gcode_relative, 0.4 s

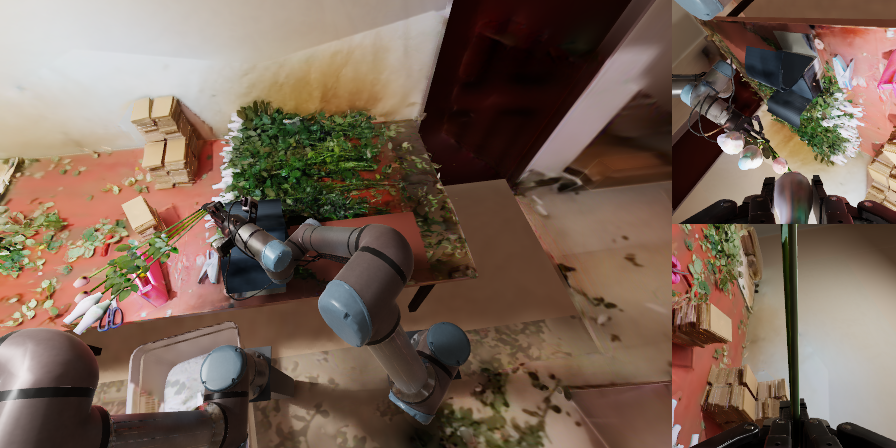R 436 355 353, 67 73 -9, 17 -4 99, 7. L 66 706 396, 75 -62 -23, 39 70 -60, 32. Camera -127 -3 1103, 52 -3 -85, -10 -100 -2

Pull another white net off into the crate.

T1 G91 G1 X0.0 Y0.0 Z0.0 A0.0 B0.0 C0.0 S0.3
T2 G91 G1 X0.0 Y0.1 Z0.3 A-0.1 B0.2 C0.0 S0.4
